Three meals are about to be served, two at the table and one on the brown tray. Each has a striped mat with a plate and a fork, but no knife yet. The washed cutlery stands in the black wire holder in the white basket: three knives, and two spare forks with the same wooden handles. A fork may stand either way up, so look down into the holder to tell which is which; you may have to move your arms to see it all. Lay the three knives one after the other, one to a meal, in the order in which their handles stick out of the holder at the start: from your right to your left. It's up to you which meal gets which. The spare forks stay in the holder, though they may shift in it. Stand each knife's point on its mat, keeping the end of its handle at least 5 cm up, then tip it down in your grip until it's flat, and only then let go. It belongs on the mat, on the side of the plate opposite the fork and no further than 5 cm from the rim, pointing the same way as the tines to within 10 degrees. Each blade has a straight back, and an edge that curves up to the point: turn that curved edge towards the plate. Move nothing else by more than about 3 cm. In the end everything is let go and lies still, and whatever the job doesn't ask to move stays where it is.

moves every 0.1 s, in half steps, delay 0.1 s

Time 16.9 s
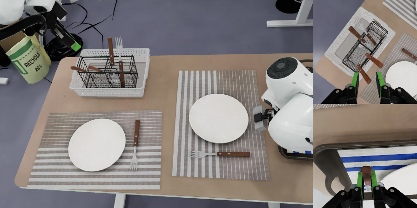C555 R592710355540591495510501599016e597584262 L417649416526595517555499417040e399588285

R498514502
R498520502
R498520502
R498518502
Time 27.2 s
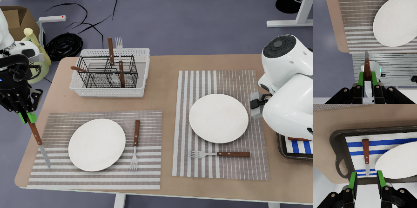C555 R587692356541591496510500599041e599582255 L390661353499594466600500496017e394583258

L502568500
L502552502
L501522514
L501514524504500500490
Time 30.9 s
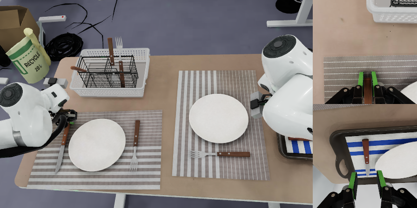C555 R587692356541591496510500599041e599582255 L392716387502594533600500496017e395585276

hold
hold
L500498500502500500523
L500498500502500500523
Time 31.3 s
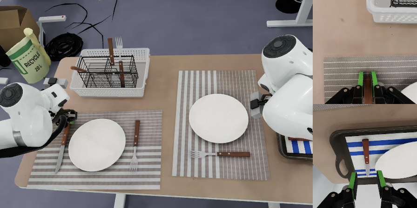C555 R587692356541591496510500599041e599582255 L392716387502594534600500496017e395585276

L502494498500500500523
L502492496500500500514
L499444488500500500505
L499402478
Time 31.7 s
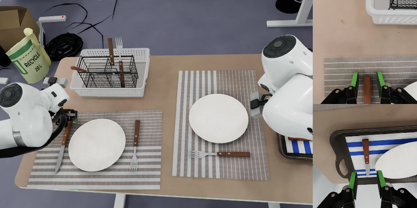C555 R587692356541591496510500599041e599582255 L392713387502594535600500495040e394585272

L497420478
L497476486
L500522500
L500508504
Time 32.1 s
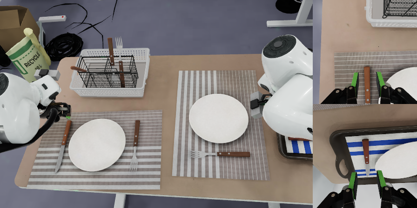C555 R587692356541591496510500599041e599582255 L392704385502594534600500495040e393583262

L500488498
L500494494
L500502496
hold
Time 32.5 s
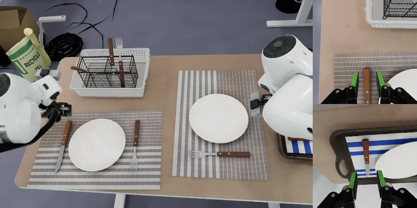C555 R587692356541591496510500599041e599582255 L392703385502594534600500495040e393583263

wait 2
L510458504486500501500
L523414511472502503500
L529378519464504504500
L525386519466502504500
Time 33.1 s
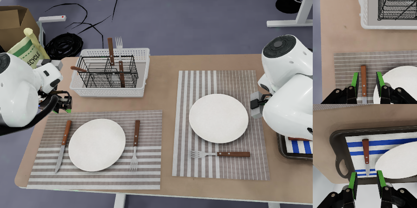C555 R587692356541591496510500599041e599582255 L396688387501598520600500494040e394583263

L523404517468502504500
L527400521468502504500
L530402537466504504500
L529412557464504502500
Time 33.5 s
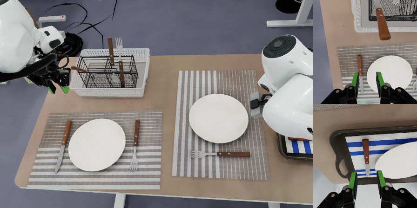C555 R587692356541591496510500599041e599582255 L402667391499600498600501492040e396586275

L525452573470502501500
L521478573478502501500
L517488563486502501500
L512488539490500500500
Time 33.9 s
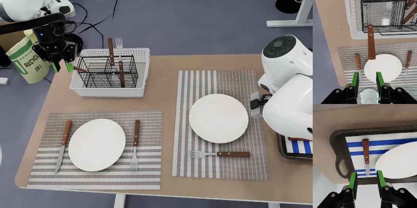C555 R587692356541591496510500599041e599582255 L406662404498598483600500490040e399592295

L506492532492500500500
L505498530494500500500
L508500534494500500500
L505500528
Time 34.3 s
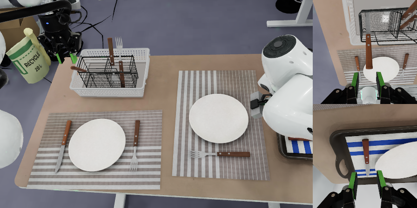C555 R587692356541591496510500599041e599582255 L408661412497597477599500490040e401600308

L505496520496500500500
L503496514
L503498514496500500500
L503500514
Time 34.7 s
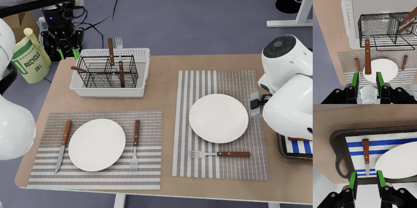C555 R587692356541591496510500599041e599582255 L409661415497597476599500490040e401606314

L503498514496500498500
L503498514
L500498508
hold
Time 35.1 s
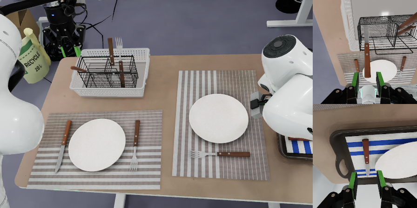C555 R587692356541591496510500599041e599582255 L410662418498596474599499490040e402611319

L500496496
L498498496
hold
hold
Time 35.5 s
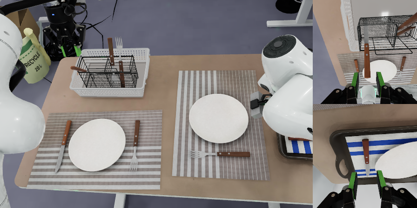C555 R587692356541591496510500599041e599582255 L410661418498596474599499490040e402611320

hold
hold
L500520494
L499538488498500500500
L501544486
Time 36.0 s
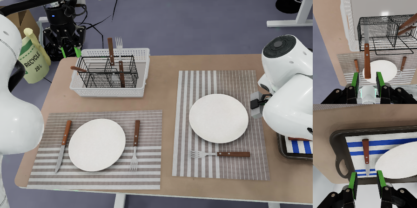C555 R587692356541591496510500599041e599582255 L409665417498596473599499490040e402610318

L502532490
L500522492
L500520492
L500518494
